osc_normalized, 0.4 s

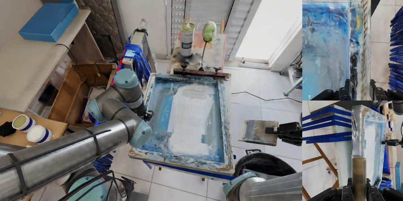R 374 -297 129, 14 84 -53, 9 52 85, 24. L 345 235 71, -5 1 -100, -8 100 1, 36. Camera 58 16 775, 49 24 -84, 25 -96 -13

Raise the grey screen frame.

[0.000, 0.000, 0.000, 0.000, 0.000, 0.000, 1.00, 0.025, -0.002, 0.111, -0.004, 0.073, -0.001, 0.46]
